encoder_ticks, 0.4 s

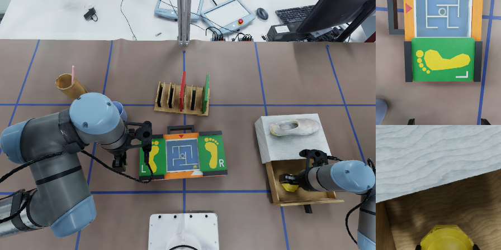R joints 19 -107 117 -57 102 88, 230 -435 35, 0 0 -100, -22 -98 0, 68. L joints -29 -120 -122 -64 -108 19, 334 193 196, -1 11 -99, -100 -5 0, 88. Camera 191 -3 820, 35 -2 -94, -2 -100 2
2263,835,3379,1394,3214,3050,68,1720,677,659,1319,818,2265,88

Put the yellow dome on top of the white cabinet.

2294,788,3490,1324,3235,3027,28,1720,677,659,1319,818,2265,88
